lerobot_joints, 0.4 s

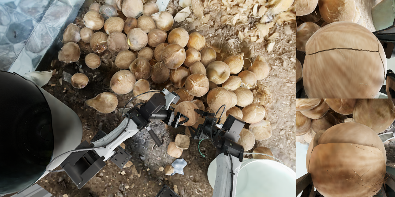R joints 15 104 77 -42 -41 83, 359 -1 269, 10 70 -70, -85 -32 -43, 81. L joints -8 80 37 3 36 -36, 335 59 258, 52 -67 -52, -8 -65 76, 98. Camera 200 129 1099, 12 10 -99, 63 -78 0
{"right_j1.pos": 14.7, "right_j2.pos": 103.9, "right_j3.pos": 77.0, "right_j4.pos": -42.3, "right_j5.pos": -41.2, "right_j6.pos": 83.0, "right_grip.pos": 82, "left_j1.pos": -8.4, "left_j2.pos": 79.9, "left_j3.pos": 36.8, "left_j4.pos": 3.0, "left_j5.pos": 36.0, "left_j6.pos": -36.1, "left_grip.pos": 100}

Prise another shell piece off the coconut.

{"right_j1.pos": 14.7, "right_j2.pos": 103.9, "right_j3.pos": 76.9, "right_j4.pos": -42.3, "right_j5.pos": -41.0, "right_j6.pos": 82.7, "right_grip.pos": 41, "left_j1.pos": -8.5, "left_j2.pos": 79.8, "left_j3.pos": 36.5, "left_j4.pos": 3.5, "left_j5.pos": 36.0, "left_j6.pos": -36.6, "left_grip.pos": 77}
